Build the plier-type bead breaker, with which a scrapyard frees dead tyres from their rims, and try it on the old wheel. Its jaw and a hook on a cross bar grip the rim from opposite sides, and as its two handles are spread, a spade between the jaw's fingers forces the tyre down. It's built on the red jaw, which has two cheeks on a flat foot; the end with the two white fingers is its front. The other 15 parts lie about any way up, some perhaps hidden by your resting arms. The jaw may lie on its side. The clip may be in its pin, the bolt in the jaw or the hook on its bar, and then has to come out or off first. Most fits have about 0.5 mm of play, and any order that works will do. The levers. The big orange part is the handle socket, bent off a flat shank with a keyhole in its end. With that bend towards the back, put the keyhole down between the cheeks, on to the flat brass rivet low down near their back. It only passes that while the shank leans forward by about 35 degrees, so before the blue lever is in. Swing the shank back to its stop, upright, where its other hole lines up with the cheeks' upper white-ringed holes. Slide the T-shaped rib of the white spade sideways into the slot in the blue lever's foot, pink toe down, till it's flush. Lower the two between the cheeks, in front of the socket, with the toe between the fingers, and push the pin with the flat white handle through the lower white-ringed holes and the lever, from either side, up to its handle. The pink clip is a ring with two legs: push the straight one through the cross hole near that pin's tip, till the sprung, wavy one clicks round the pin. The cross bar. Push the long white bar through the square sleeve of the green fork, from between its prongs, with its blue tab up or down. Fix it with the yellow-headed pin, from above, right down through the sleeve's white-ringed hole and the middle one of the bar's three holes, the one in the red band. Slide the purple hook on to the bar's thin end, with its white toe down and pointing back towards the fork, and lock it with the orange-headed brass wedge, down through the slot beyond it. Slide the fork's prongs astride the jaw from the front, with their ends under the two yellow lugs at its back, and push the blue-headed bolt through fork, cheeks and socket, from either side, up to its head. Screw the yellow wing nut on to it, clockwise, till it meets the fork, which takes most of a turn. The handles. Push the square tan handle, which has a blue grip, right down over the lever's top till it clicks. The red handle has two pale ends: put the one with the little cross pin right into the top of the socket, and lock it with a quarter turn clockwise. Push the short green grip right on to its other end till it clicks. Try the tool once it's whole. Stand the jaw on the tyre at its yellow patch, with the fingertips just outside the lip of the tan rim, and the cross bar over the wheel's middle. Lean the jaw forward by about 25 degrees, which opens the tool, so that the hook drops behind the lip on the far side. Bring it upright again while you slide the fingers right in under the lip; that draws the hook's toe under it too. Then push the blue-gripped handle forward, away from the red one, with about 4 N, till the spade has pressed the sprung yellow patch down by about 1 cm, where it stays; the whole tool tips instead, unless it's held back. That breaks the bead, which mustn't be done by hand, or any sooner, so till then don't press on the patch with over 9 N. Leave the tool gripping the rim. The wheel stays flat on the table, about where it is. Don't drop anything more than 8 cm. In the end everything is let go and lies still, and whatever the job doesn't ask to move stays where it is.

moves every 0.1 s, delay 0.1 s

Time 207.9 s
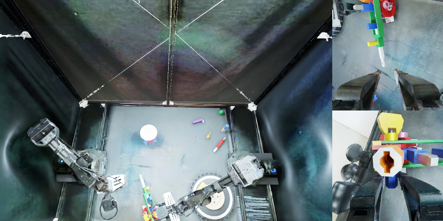C563 R495797249438575479467500594020 L448758281544589491584463540022

L486489498467465504500
R495501500503500493490 L488489497469468504500
R492501499506500485490 L490489496470470504500
R489501497506502479490 L495493496480479504500
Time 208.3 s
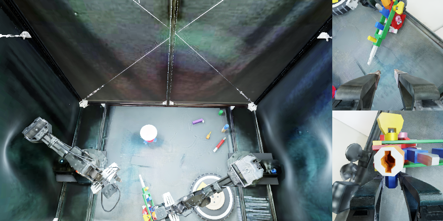C563 R494796249444581482465497594020 L441754280548584475561489579022

R489501496506502476490 L499497497488488503500
R490502498506502476490 L502501497495494502500
R491502499506503477490 L503502497497496502500
R498503507504507482490 L504503497499498502500
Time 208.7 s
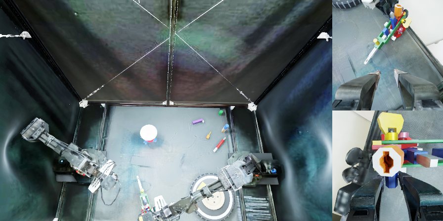C563 R490795247470595491467499594020 L439753280549582471553498585022

R505504514503510487490 L504503498
R511503523501515492490 L504503498
R514505529500519496490 L504503498
R517503534500520498490 L504502498
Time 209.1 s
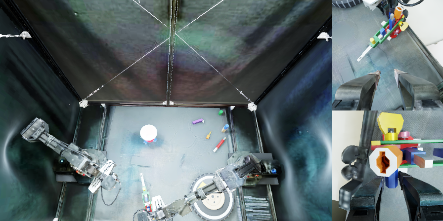C563 R495795251477597496482500598020 L439754280548583471553499585022

R517501537500520499490 L503500498
R518501537500520499490 L502499499
R519501536501520499490 L502497499
R520501535501519499490 L501498499
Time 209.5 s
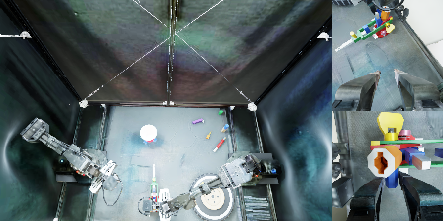C563 R502795261477597501506501600020 L440754279548583471552500585022

R520501534501519500490
R520501534501519500490
R520501534501519500490
R520501534500519499490
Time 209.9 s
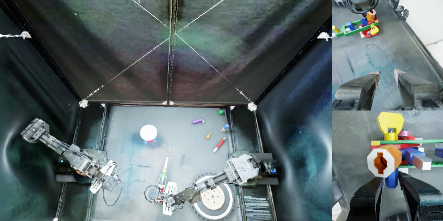C563 R509795268477597505526501597020 L440754279548583471552500585022

R520501534500519500490
R520501533501519500490
R521501533501518499490
R514501523501512499490
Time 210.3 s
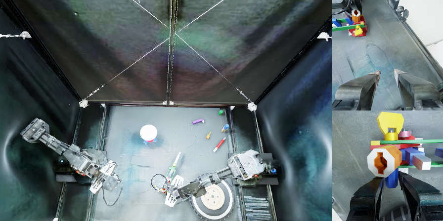C563 R516795277479597510547501588020 L440754279548583471552500585022

R508501515501506499490
R504501508
R503501506
R503501506
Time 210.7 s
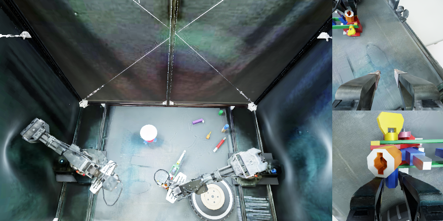C563 R517795279480597511551501586020 L440754279548583471552500585022

R503501507
R502501505
R502502504
R501501503
R501501502
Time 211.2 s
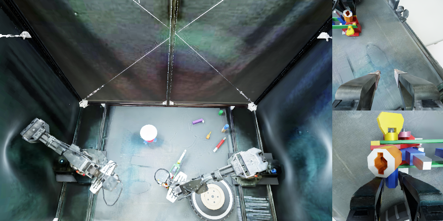C563 R518795280480597512551500586020 L440754279548583471552500585022

hold
hold
hold
R500500500500500500517
R500501501500500500517
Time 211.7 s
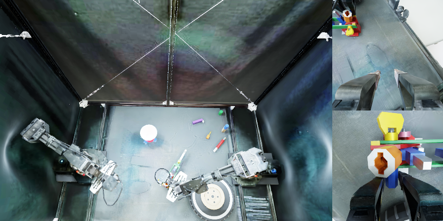C563 R518795281481597512552500586029 L440754279548583471552499585022

R500500500500499500513
R500501497
R500500495
R501501496
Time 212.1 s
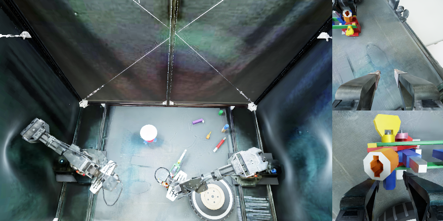C563 R518795282481597512552500585036 L440754279548583471552500585022

R500500496
R502489496
R505478495
R507465493
R505456490
R508450493
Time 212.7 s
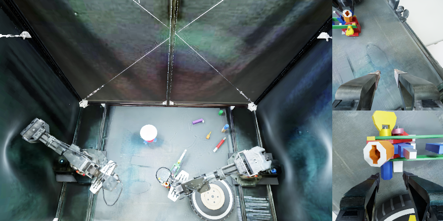C563 R521787281482598512552499585036 L440754279548583471552500585022

R511447498500498500500
R515464519499494495500
R518482537498490491500
R519500557498489489500
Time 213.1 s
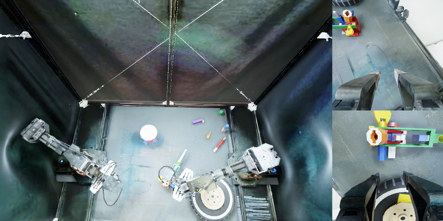C563 R526774285486598510543497590036 L440754279548583471552500585022

R523511567498490487500
R525515568498489485500
R526516567498488485500
R527517567498488485500
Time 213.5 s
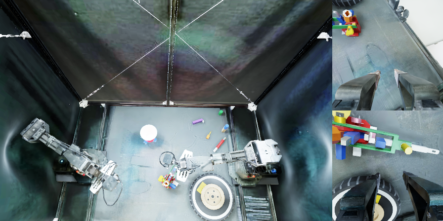C563 R534777312501600507524492597036 L440754279548583471552500585022

R527518567498488484500
R527520566498488483500
R527521567498488483500
R525520568498488484500
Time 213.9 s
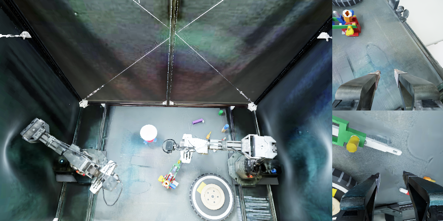C563 R541782333517598507507492599036 L440754279548583471552500585022

R523518568499488485500
R523516569499488485500
R523516569499487485500
R523516570498487485500
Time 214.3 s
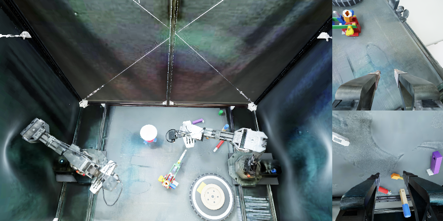C563 R549788359534593511485495599036 L440754279548583471552500585022

R524517570498487485500
R523515563499489486500
R521514558499490487500
R513509539499494491500
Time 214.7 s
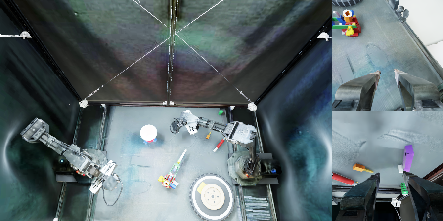C563 R555793379545588515470499595036 L440754279548583471552500585022

R508506524500497495500
R503503511
R501503505
R500501503
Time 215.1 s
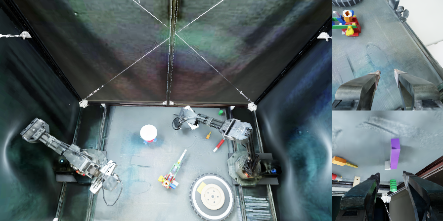C563 R557794384548586516467500595036 L440754279548583471552500585022

R500501503
R501502502
R500502503
R500501502
R501501502
hold
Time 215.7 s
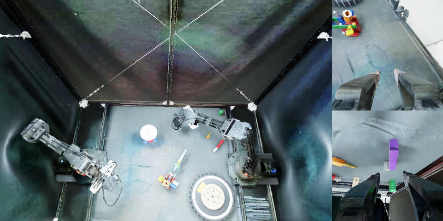C563 R557794384548586516468500595036 L440754279548583471552500585022

hold
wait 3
R499491477497499506500
R498482455494498512500
R497474438493497517500
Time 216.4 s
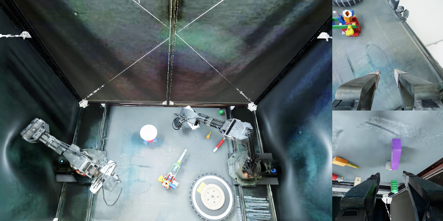C563 R558792380544589513468502595036 L440754279548583471552500585022

R495472429492496518500
R496473427492496518500
R498475428492497518500
R498476427492497518500
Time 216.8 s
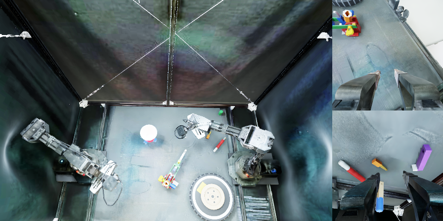C563 R556782357523597507464502593036 L440754279548583471552500585022

R499477427491497517500
R499477427491497517500
R500478427491497517500
R499478428491497517500
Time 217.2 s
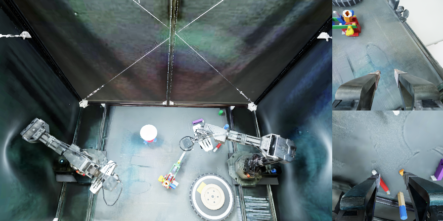C563 R556772331498600497460502592036 L440754279548583471552500585022

R499478427491497517500
R499479428490497517500
R500479428490496517500
R500480429490497516500
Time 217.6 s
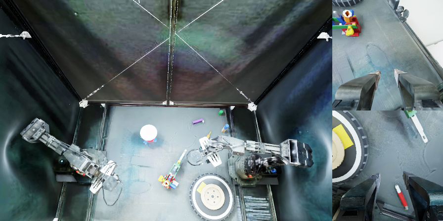C563 R555762307476596487457501590036 L440754279548583471552500585022

R500480428491497516500
R500481429491496516500
R500481429491495516500
R500482436492496515500
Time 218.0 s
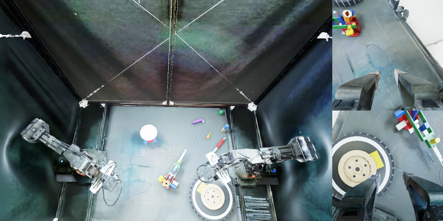C563 R554755286459589478454501589036 L440754279548583471552500585022

R501484441493496513500
R502492459495497508500
R501497474497498505500
R500503489
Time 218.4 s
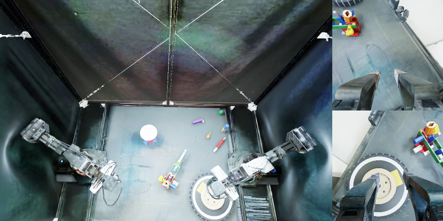C563 R554749271449581471452501588036 L440754279548583471552500585022

R500505494
R500507496
R501507496
R501507496
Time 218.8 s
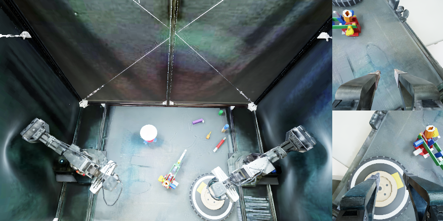C563 R554749271448580471452501588036 L440754279548583471552500585022

R501507496
R501506496
R501505497
R501503498
hold
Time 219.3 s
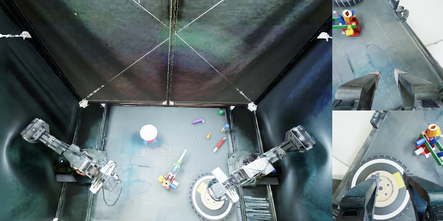C563 R554750270449581470451501587036 L440754279548583471552500585022

hold
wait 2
R500510524503501493500
R500520547506502487500
R498526567508505483500
